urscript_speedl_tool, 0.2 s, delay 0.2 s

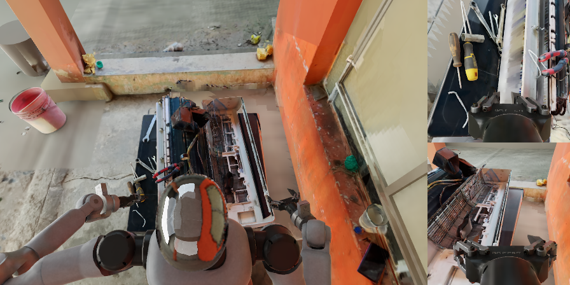R 294 1115 450, -24 58 78, 95 0 30, 102. L -335 1198 449, 49 77 41, 78 -60 19, 25. Camera 1331, 0 84 54, 100 0 0

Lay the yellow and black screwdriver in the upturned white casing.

speedl(in_tool([0.000, 0.000, 0.000, 0.00, 0.00, 0.00]), a=5) # right
rq_move(0) # right
speedl(in_tool([0.074, -0.091, 0.061, 0.62, 0.01, -0.06]), a=5) # left
rq_move(167) # left
